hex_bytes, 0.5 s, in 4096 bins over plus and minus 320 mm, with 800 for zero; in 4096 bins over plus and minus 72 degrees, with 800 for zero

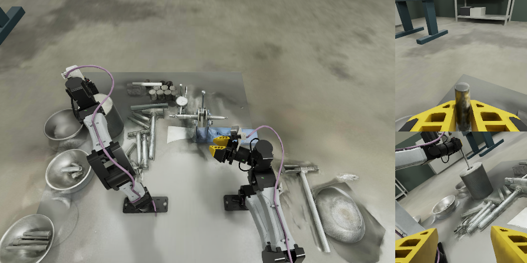R 80 681 356, -92 2 39, 35 45 82, 50. L -488 617 621, -53 13 84, 84 1 54, 11. Camera 969, 2 85 52, 100 -2 0

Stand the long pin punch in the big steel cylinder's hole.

80080080080080080078F67380080E8077FD801FFF
